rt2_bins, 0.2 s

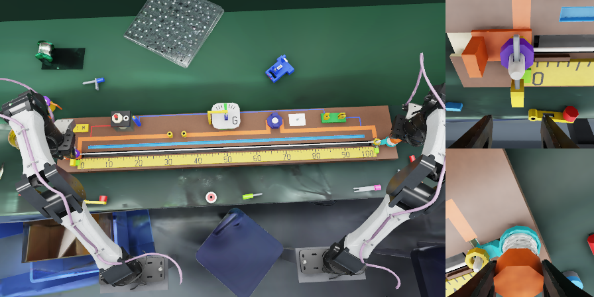R 373 -561 82, 1 -1 -100, -40 -92 1, 32. L 357 507 102, -28 0 -96, -2 -100 1, 33. Camera 81 24 1084, 27 -1 -96, -5 -100 0

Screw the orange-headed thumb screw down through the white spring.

0 128 128 128 128 128 98 255 128 128 128 128 128 128 161
